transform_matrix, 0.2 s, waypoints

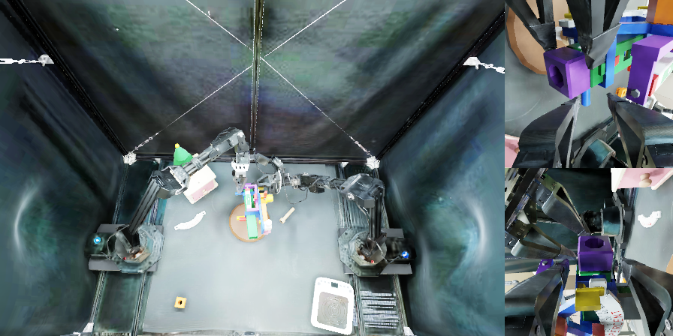R 223 -4 171, -15 99 1, -3 1 -100, 52. L 204 53 193, -70 -6 -71, -70 -11 71, 27. Camera -217 19 1256, 44 -1 -90, 1 -100 2
right matrix: 0.988 -0.026 -0.154 0.223 0.155 0.009 0.988 -0.004 -0.025 -1.000 0.013 0.171; gripper: 0.052
left matrix: 0.118 -0.700 -0.704 0.204 -0.992 -0.110 -0.057 0.053 -0.038 0.706 -0.708 0.193; gripper: 0.027

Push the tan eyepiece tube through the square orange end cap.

right matrix: 0.987 -0.025 -0.158 0.220 0.158 0.007 0.987 -0.015 -0.024 -1.000 0.011 0.169
left matrix: 0.140 -0.699 -0.701 0.219 -0.989 -0.130 -0.068 0.059 -0.044 0.703 -0.709 0.200
